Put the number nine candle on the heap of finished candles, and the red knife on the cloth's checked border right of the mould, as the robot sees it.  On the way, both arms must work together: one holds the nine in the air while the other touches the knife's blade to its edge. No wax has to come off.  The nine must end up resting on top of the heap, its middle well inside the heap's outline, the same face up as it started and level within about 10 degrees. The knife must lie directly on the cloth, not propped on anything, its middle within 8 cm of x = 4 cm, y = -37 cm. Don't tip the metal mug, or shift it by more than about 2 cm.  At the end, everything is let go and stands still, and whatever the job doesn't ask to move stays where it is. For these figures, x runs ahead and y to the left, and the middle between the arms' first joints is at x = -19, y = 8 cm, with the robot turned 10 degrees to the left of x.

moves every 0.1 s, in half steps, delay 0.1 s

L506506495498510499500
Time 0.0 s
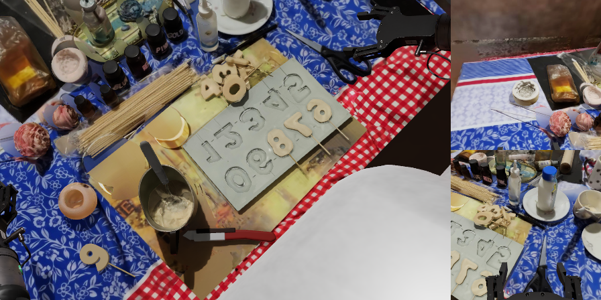C573 R558675359426560532541501591070e615648259 L404668281447555565579503562070e479663175

L513510490497520500500
L514516478493528502500
L520522473493536502500
L518526469492538501500e445430409
L517532468490536500500
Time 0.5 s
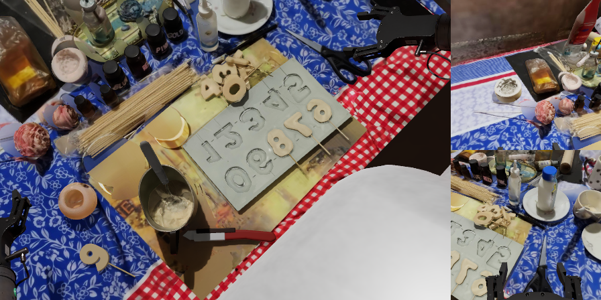C573 R558675359426560532541501591070e615648259 L409671278465556575591504540070e472655162

L516528469490536503500
L518530469492538501500
L517530470492538501500
L516530469492538501500
L516530472492538501500
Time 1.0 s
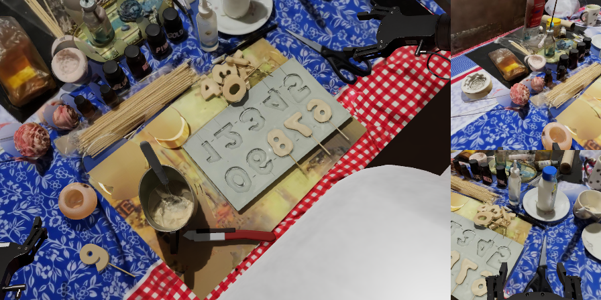C573 R558675359426560532541501591070e615648259 L415677272492560580600506506070e460639149

L518532473492538501500
L516530475492538501500
L516528475492538501500
L515528476493538502500
L516528479494538501500
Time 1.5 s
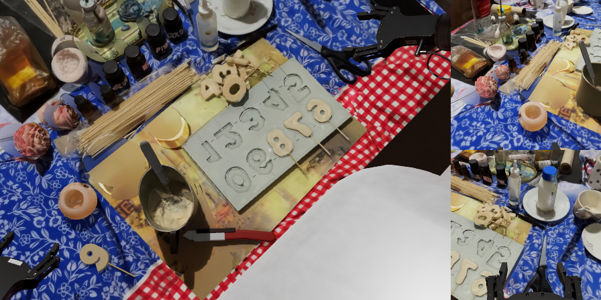C573 R558675359426560532541501591070e615648259 L421684266519565574595505470070e451630148

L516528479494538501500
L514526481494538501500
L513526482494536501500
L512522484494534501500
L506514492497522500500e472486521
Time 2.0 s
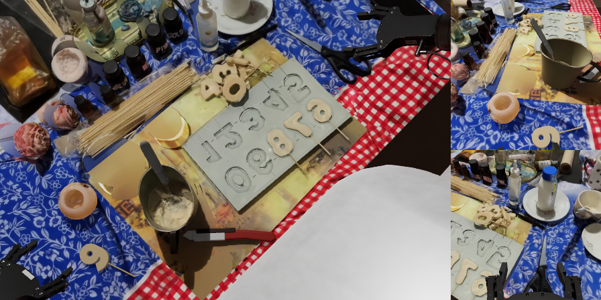C573 R558675359426560532541501591070e615648259 L427692260543569559579503439070e444631155

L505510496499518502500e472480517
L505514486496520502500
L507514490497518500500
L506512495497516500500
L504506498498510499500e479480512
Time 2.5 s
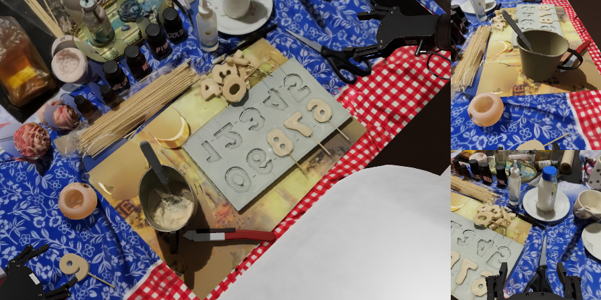C573 R558675359426560532541501591070e615648259 L429695257552570549567501426070e440630160

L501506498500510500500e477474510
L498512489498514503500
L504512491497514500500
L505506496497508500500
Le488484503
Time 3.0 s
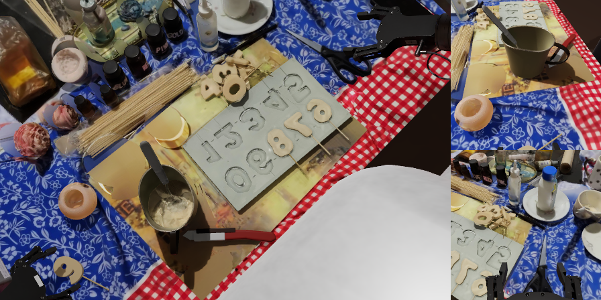C573 R558675359426560532541501591070e615648259 L430697256557570542559500419070e436628163

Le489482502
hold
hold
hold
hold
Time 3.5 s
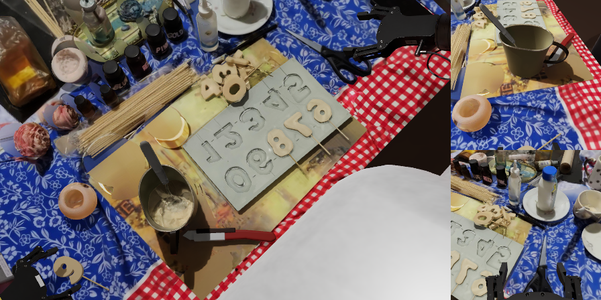C573 R558675359426560532541501591070e615648259 L431698256557571541559500419070e435627164

L487518500503502500500
L476538499
L482548501
L494544505e489502524
L502532504e485490516
L500522497
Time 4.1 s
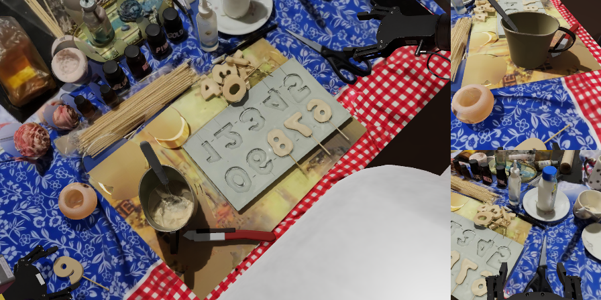C573 R558675359426560532541501591070e615648259 L428706256558570542558501418070e434629168

L498512499
L500508500
L500504500500502500474
L500504500500502500474e492490504
L500502500500500500483e493490502
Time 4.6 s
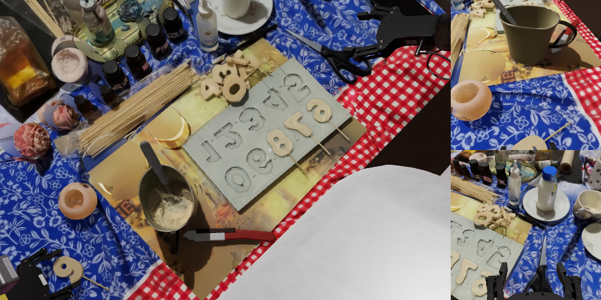C573 R558675359426560532541501591070e615648259 L428708256558570542557501418058e433629169

L497502498499500502491
L500502497499500502491
L500502500499500502491
L501498498
L501496498
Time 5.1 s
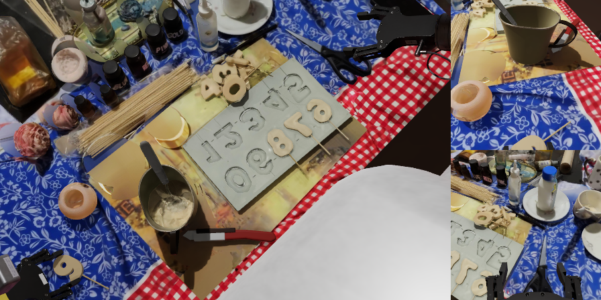C573 R558675359426560532541501591070e615648259 L428708256558570541557501418054e432627169

L498484499
L498474499
L508448499e489458482
L520430500e489446472
L531422498
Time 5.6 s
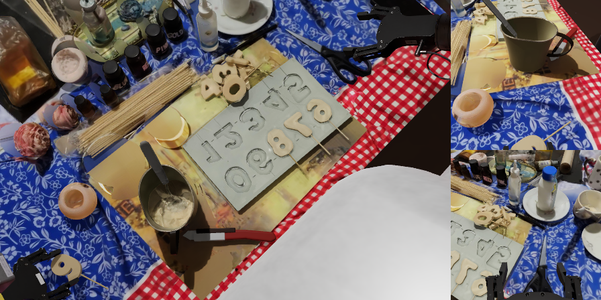C573 R558675359426560532541501591070e615648259 L429701256558570542558501418054e432622166

L543418502
L558422509
L565426516
L569444521
L564458525
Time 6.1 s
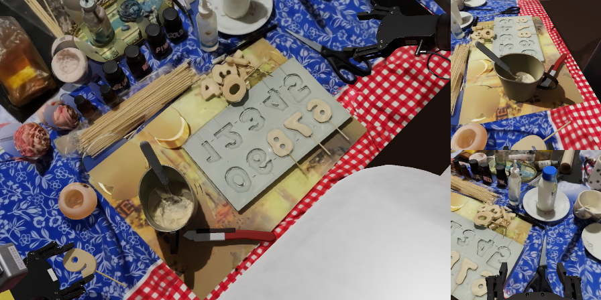C573 R558675359426560532541501591070e615648259 L442682259558571541558500418054e432612159

L553470522
L552474527
L558478533500498500490
L556480532
L556484535
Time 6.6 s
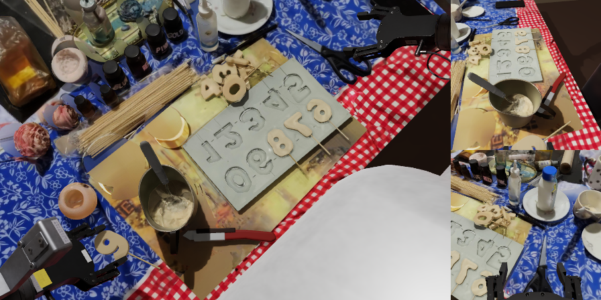C573 R558675359426560532541501591070e615648259 L457676265557571541559500419054e432612159

L557486540503500500490
L554488538
L554492538500500500490
L557494545
L553494542501500498490
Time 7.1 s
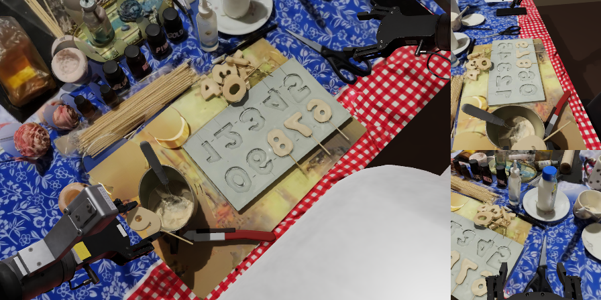C573 R558675359426560532541501591070e615648259 L469673275557571542560500420054e430618165

L552494544
L553498549
L551496545502500501490
L547498547
L548500553
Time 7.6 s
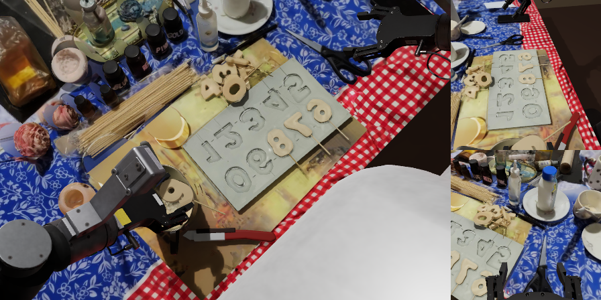C573 R558675359426560532541501591070e615648259 L482673286556571543561501421054e429626177

L545500551501500498490
L539500549
L531502546500498500490
L526502542
L522502534
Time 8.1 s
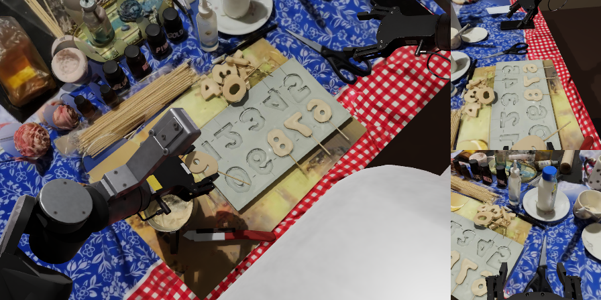C573 R558675359426560532541501591070e615648259 L491673298556570544561501421054e430633191

L515500524
L510500520
L508502519
L507502518
L506502515
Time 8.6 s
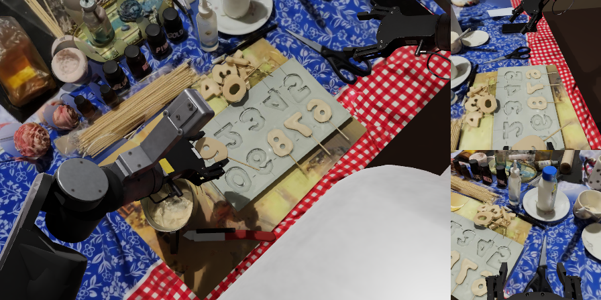C573 R558675359426560532541501591070e615648259 L495673304556570544561501421054e431636198

L505502516
L506502515
L505502514
L502502507
hold
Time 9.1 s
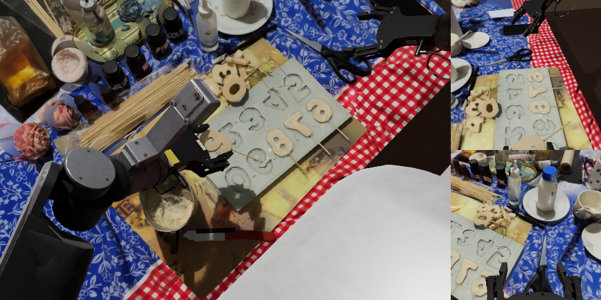C573 R558675359426560532541501591070e615648259 L496673307556570544561501421054e432637201

hold
hold
R493508492501498498500e504494495
R476530472503492492500e515480484
R452558437502482487500e529460472
R433574400502476487500e539442461
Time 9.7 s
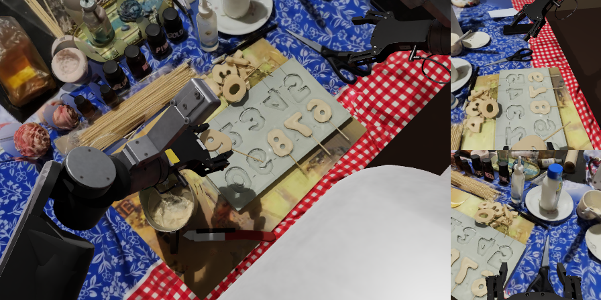C573 R554679356427561531538498593070e617645257 L496674307556570544561501421054e432637202

R421574369500474493500e543426455
R416558345497476500500e542416454
R418538336494482508500e538412459
R429514347490488513500e531416466
R449500375488494513500e522430474
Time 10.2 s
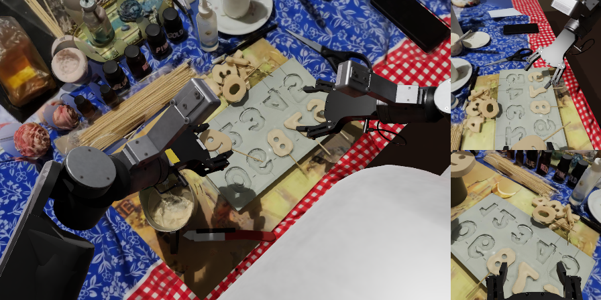C573 R534691325423560519521496598070e626628247 L496674307556570544561501421054e432637202

R470494420491498508500e512454484
R489498464e505478494
R497500490
hold
hold
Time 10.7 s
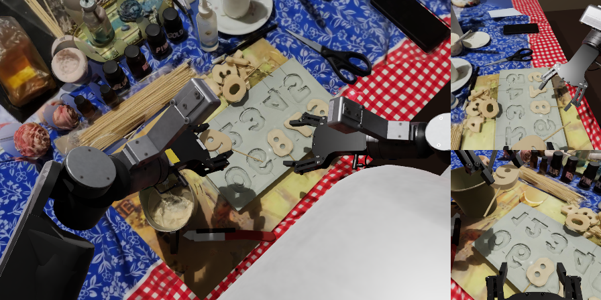C573 R529691311419557515519501598070e628620244 L496674307556570544561501421054e432637202

hold
R496506492e498500496
R485520466502496501500e491504486
R467534433499494504500e480510473
R448542406497490508500e472516464
R427536383499486512500e467520460
R414520374499484514500e463518460
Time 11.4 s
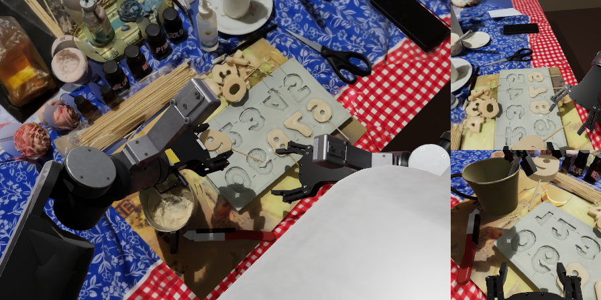C573 R521698296417555510512500599070e625622239 L496674307556570544561501421054e432637202

R410502376498484516500e465516464
R421490399500488517500e470514470
R448488436499492512500e480508483
R478496473e490504493
R494500495
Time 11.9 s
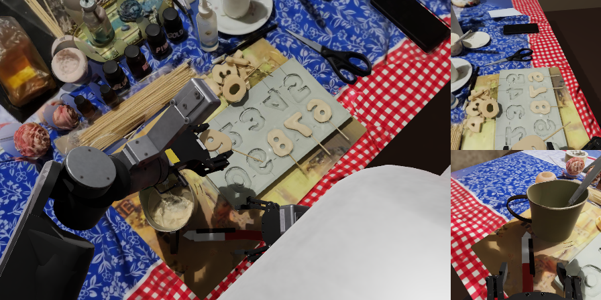C573 R504698272411546501501500600070e618625232 L496674307556570544561501421054e432637202

hold
hold
hold
R494510498501500496468
R487518498500500490468
R484520501500502490478e511520528
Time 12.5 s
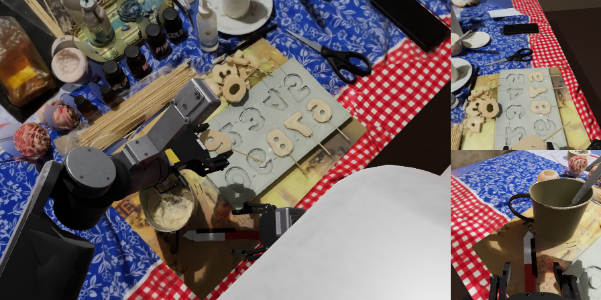C573 R504700272412548500500500600052e618626232 L496674307556570544561501421054e432637202

R483518502500502490494e517524540
R488518496500498493500
R488514499501498496500
R494516501
R494514501e510514527
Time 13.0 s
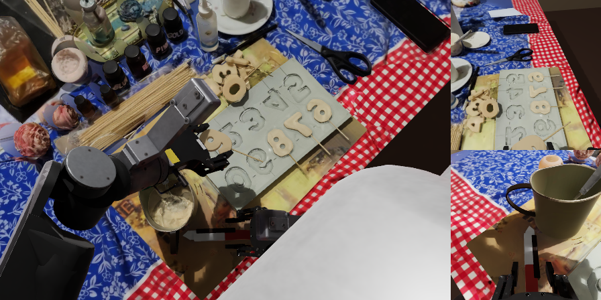C573 R501705272416554501501500600039e619630237 L496674307556570544561501421054e432637202

R497512500e514512531
R500510500
R500504500502500501470
R499502502502500501470
R500500500500500500480
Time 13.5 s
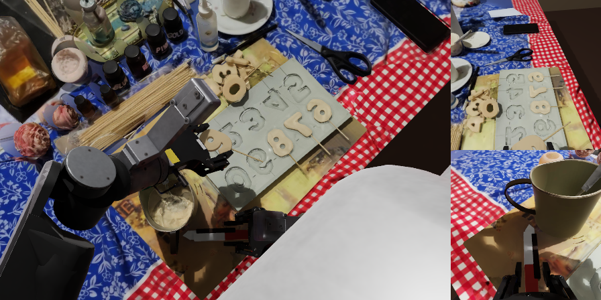C573 R500707272416554501501500600025e620632240 L496674307556570544561501421054e432637202

R502500501500500500489
R502500501500500500489
R502500501500500500489
R507498500
R513494500
R520490503
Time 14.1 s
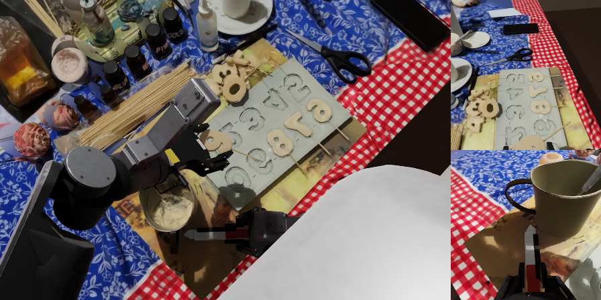C573 R501706272416554501501500600020e620632241 L496674307556570544561501421054e432637202

R525488506
R530488507e523474512
R520492503e517482510
R517492508
R518488516
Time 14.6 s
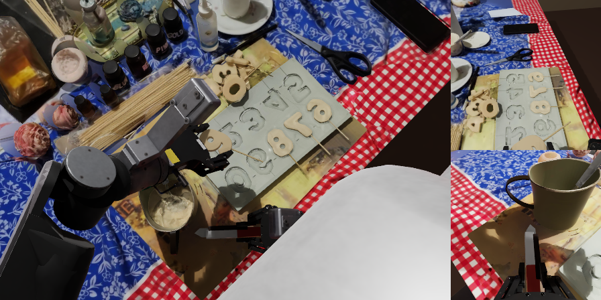C573 R506704273416554501501500600020e624627242 L496674307556570544561501421054e432637202

R523488520
R523488520
R522488517
R522486517
R514490511
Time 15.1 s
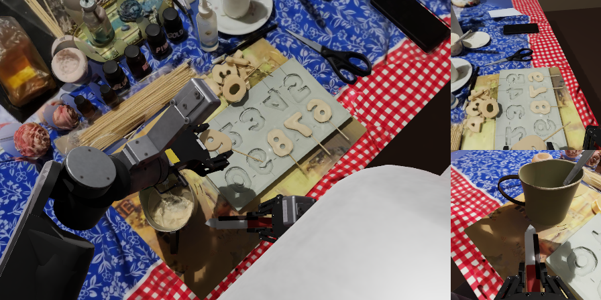C573 R511702277416554501501500600020e627623244 L496674307556570544561501421054e432637202

R512490514
R513488520500498500490
R516486525500496500490
R516486525501494498490
R516488525
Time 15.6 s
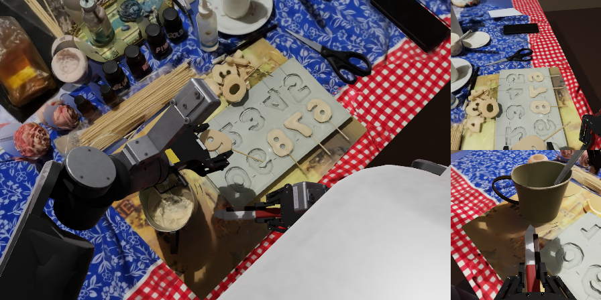C573 R515699282416554499499501600020e629621246 L496674307556570544561501421054e432637202

R514486525502496501490
R510492517
R510490517501496498490
R510488520500494500490
R511484526502494501490
